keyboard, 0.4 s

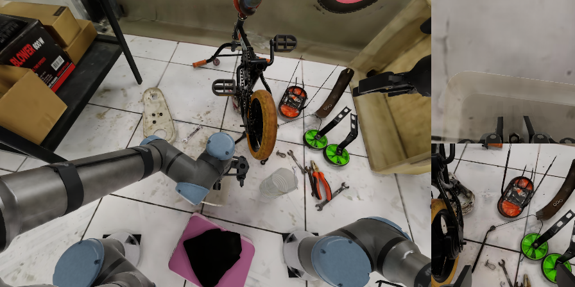R 390 321 309, -2 87 48, 100 2 2, 88. L 26 721 207, 0 100 0, -9 0 -100, 24. Camera 743, 2 89 45, 100 -3 0

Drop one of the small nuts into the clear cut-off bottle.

L> a3 f1 w1 x1
